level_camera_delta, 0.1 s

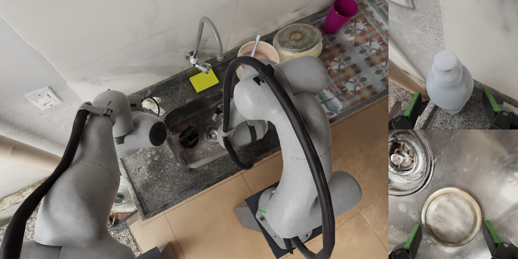R 202 1267 375, 6 100 -3, 39 0 92, 91. L -317 951 346, -65 64 41, 54 0 84, 90. Camera 1104, 0 96 28, 100 0 0

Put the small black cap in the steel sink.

R497457498501500503501 L529491481498502498501
